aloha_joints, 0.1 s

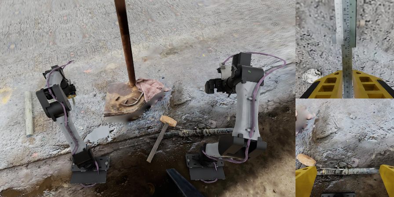R joints -14 76 96 -84 -5 -12, 266 -359 297, 44 -1 -90, -1 -100 1, 94. L joints 24 130 109 -64 1 0, 424 492 49, 9 3 -100, 40 -92 1, 13. Camera -190 -3 916, 56 -1 -83, -3 -100 -1
[0.412, 2.267, 1.905, -1.116, 0.010, -0.004, 0.14, -0.238, 1.329, 1.684, -1.472, -0.092, -0.215, 1.00]

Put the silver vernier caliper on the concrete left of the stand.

[0.411, 2.350, 1.997, -1.107, 0.000, -0.010, 0.00, -0.238, 1.329, 1.684, -1.472, -0.092, -0.215, 1.00]
